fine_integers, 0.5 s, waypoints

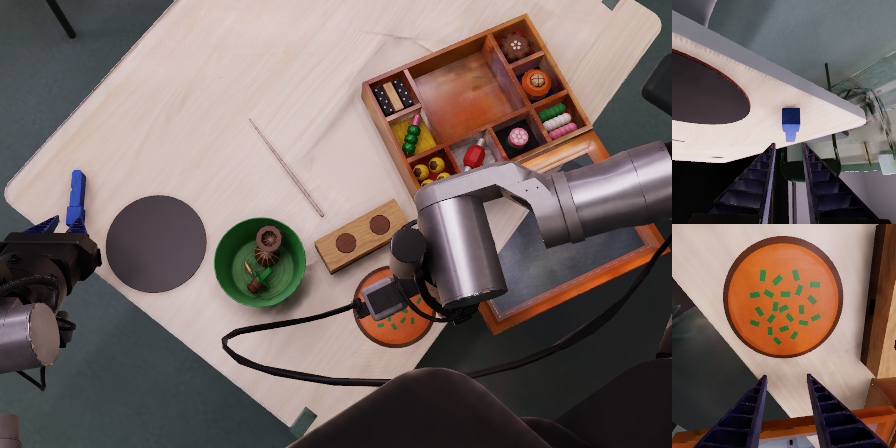R 248 -248 32, 1 0 -100, 99 -14 1, 41. L 576 125 48, 53 -34 -78, 54 84 1, 29. Camera 136 -16 1105, 23 -14 -96, -54 -84 0
24766,-24774,3157,23651,20546,122,4135,57581,12489,4847,6997,23729,-2381,2874

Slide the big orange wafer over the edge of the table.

24660,-24616,1500,23609,20530,45,4002,57584,12481,4854,6994,23732,-2380,2864
